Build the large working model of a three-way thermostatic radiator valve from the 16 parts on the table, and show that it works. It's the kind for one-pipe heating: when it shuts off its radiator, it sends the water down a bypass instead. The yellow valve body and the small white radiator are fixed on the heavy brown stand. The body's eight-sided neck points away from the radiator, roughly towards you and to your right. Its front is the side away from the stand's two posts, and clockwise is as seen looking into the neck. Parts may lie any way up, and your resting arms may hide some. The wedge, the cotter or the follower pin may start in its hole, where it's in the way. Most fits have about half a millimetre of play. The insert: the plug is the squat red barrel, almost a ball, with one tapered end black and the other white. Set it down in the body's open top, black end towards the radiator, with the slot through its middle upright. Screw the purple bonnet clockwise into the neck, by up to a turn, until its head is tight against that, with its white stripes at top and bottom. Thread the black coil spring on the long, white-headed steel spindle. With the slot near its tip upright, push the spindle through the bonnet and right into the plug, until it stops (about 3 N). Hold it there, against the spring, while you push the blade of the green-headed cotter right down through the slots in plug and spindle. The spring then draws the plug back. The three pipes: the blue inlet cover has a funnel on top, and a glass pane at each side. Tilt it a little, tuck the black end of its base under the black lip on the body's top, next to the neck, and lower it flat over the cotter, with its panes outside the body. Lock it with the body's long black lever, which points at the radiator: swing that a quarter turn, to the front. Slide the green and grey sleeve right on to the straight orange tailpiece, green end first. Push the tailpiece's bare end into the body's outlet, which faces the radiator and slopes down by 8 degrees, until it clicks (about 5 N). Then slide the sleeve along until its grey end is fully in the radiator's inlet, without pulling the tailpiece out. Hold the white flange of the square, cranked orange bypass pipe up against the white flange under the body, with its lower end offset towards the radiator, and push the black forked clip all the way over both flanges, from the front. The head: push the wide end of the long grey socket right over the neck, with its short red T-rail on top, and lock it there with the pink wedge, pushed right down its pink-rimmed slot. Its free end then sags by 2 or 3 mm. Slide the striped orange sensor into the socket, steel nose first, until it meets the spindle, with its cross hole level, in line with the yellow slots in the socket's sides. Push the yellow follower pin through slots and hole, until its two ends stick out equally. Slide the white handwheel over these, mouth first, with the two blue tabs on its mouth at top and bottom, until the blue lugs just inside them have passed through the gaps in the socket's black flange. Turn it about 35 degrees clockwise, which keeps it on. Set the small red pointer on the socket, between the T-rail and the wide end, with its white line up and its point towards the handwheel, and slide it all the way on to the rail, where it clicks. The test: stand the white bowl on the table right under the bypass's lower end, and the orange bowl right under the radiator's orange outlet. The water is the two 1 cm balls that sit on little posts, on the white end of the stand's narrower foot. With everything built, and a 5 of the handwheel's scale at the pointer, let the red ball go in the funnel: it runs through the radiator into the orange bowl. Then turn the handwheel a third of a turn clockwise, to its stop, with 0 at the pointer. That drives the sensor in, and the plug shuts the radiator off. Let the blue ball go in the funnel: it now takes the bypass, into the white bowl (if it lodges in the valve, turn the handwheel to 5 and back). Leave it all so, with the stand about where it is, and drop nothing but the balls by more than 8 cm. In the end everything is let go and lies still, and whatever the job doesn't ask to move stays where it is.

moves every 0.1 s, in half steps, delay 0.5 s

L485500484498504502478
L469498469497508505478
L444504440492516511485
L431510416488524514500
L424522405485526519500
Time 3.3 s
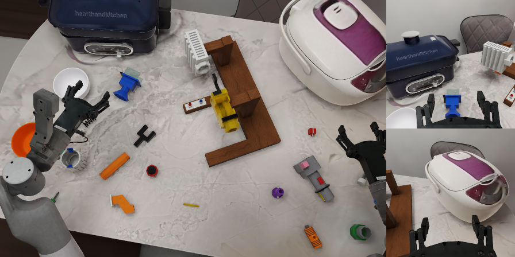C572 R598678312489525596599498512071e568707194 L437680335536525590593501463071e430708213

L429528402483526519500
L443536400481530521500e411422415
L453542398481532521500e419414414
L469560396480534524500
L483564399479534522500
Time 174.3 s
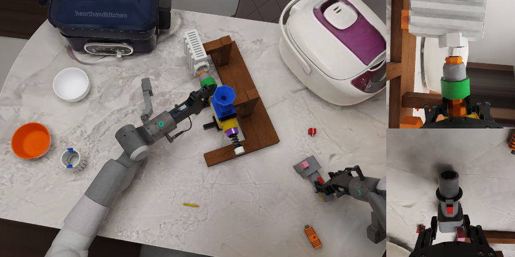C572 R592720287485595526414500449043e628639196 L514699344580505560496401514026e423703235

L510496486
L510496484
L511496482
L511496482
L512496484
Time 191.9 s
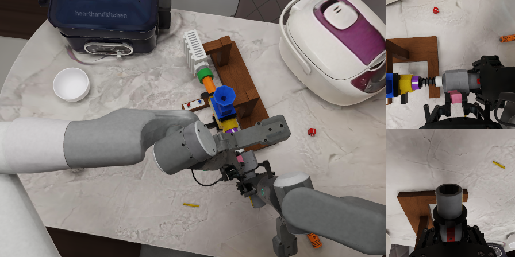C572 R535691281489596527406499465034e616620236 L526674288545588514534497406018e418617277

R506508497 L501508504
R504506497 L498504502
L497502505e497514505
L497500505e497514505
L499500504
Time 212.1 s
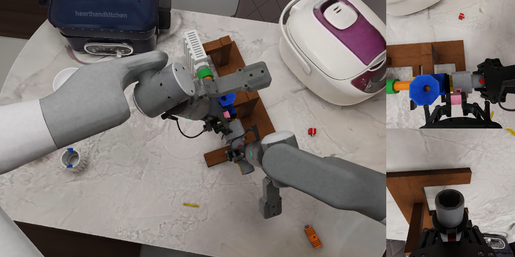C572 R529694301485595528406495465034e608618246 L519669313546587517534501406016e419597267

R497498507502500502490
R497498509502496502490e500494498
R497498509500498502490
R497496505500502500490
R497496505
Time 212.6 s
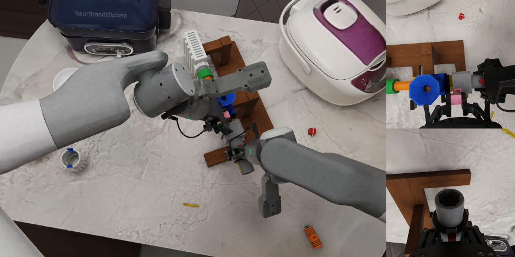C572 R528694301486595527406495466034e607617247 L519669313546587517534501406016e419597267

R495498509
R497498507
R499498504
R498498502
R498498502
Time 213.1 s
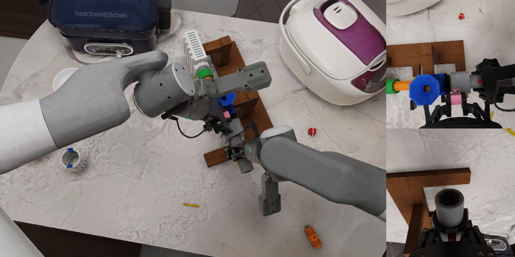C572 R528694302485595527406495466034e606616247 L519669313546587517534501406016e419597267

R498498502
R498498502
R498498502
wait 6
L500502500
L500504500
L500506498
L500508498502498500490
L499512496
L499514496e504494497
L498514498e504494499
L496518499
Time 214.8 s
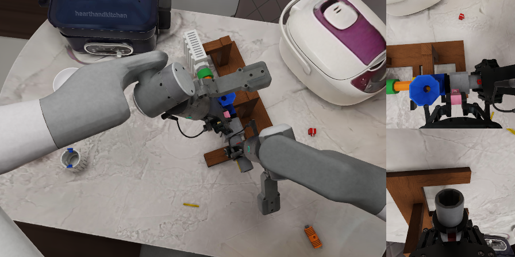C572 R528694303485595526406495466034e606616247 L519669313547587517534501406016e419597267

L496516499
L495514497
L495514497
L493514497
L493514497
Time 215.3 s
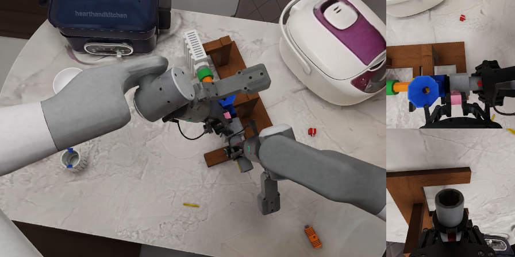C572 R528694303485595526406495466034e606616247 L520670313548586519535501406016e419596266

L495514497
L495514497
L493514497
L493514497
L495514497
L495514497
L493514497
L493514497
L493510497
L493504495
L491498495
L491494495
L496494499
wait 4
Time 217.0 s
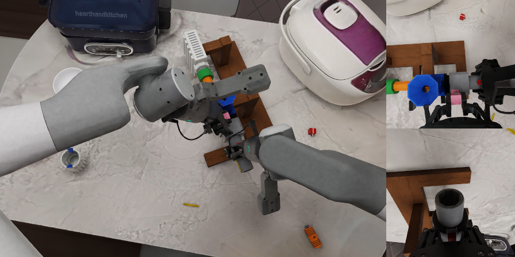C572 R528694303485595526406495466034e606616247 L519670312547586519535501406016e419596266

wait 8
L500504500
L500508500
L500510500
L500514498
L500514498
L500514498
L500510498
L500508498
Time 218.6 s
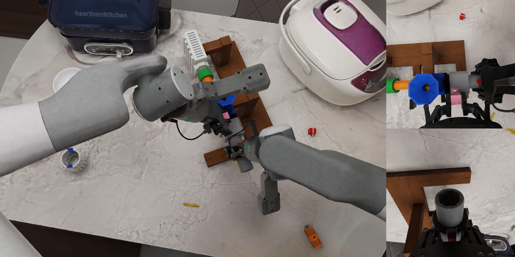C572 R528694303485595526406495466034e606616247 L519670312547586519535501406016e419596266

L500506498
L500506498
L500506498
L500506498
L500504500
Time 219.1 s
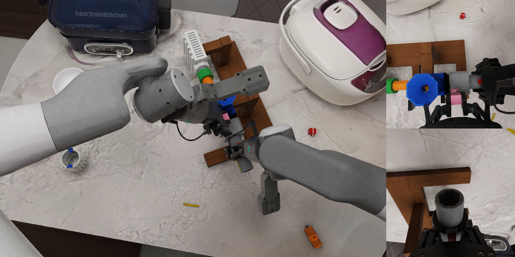C572 R528694303485595526406495466034e606616247 L519671312547586519535501406016e419596266

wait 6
L500510500
L500520500
L500526498
L500526498
L500534498
L500542498
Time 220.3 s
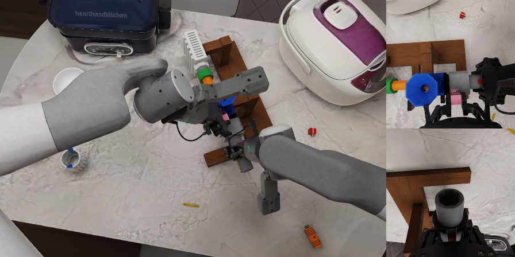C572 R528694303485595526406495466034e606616247 L519672312547586519535501406016e419597267

L500548498
L500554498
L500500500500500500490
L500500500
L500512502
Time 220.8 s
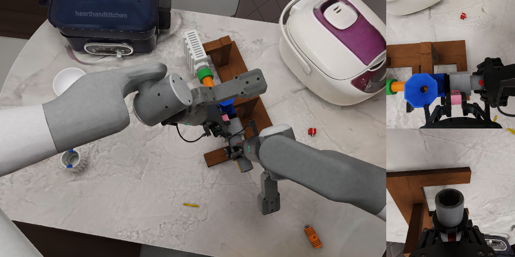C572 R528694303485595526406495466034e606616247 L519673313548585520535502406016e418597267

hold
hold
hold
L502496500
L504492499498500502490
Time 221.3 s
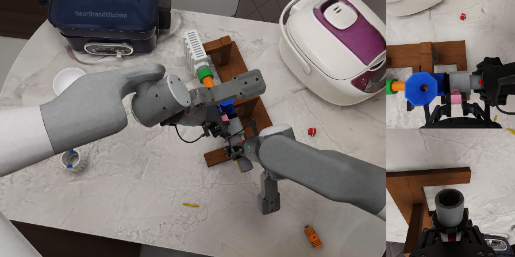C572 R528694303485595526406495466034e606616247 L519673312548585520535502406016e417597267

L504498499
L502502500
L500508500
L502510500
L502512500
L502514500
L500514500
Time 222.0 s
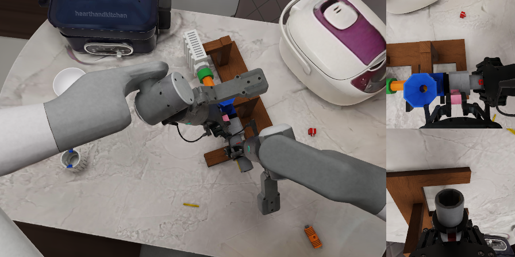C572 R528694303485595526406495466034e606616247 L519673312547586519535502406016e419597267

L500514500
L500514498
L500514498
L500514500
L500514500
